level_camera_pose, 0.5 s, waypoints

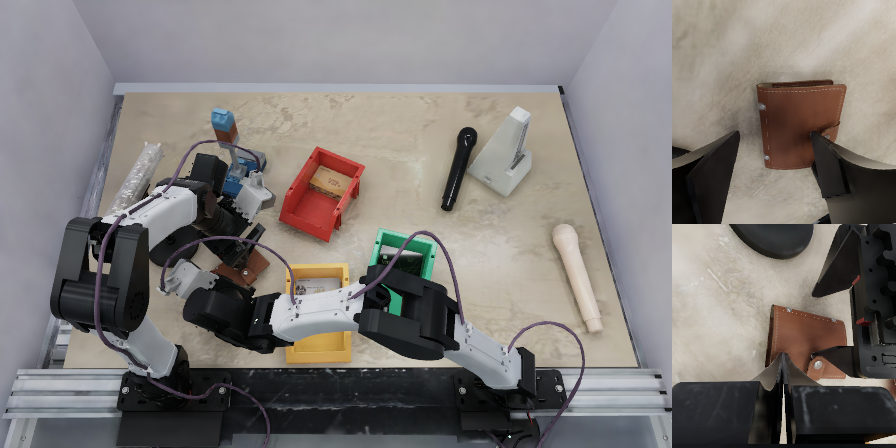R -216 924 362, -47 53 70, 57 -42 70, 0. L -212 930 436, 31 94 13, 70 -13 -71, 70. Camera 958, 0 88 48, 100 0 0
R446731340453553570557458570000 L447733359531594513570487429070

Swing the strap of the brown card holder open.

R454724331451554568553457573000 L451729353521596519571499430070
